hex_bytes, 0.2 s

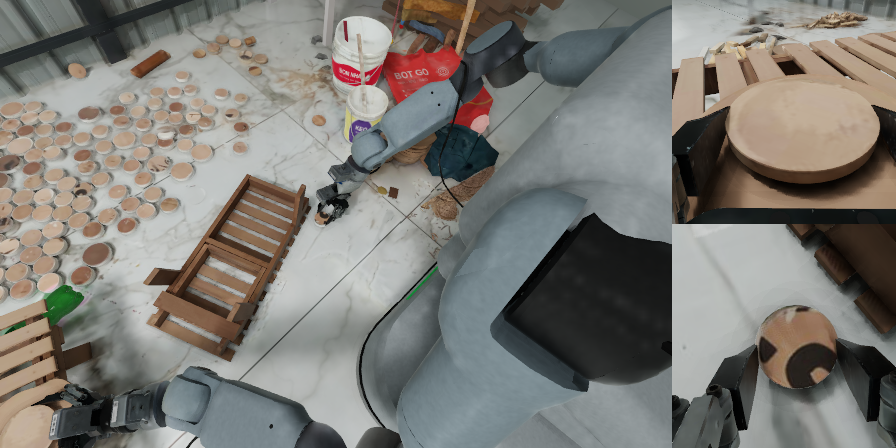R 73 912 499, -33 92 -22, -56 0 83, 49. L -456 734 -71, -96 19 -20, -20 1 98, 87. Camera 933, 11 88 46, 99 -13 0

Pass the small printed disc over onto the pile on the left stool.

8667B56F6800800800A1B7E57F28068008008003BF
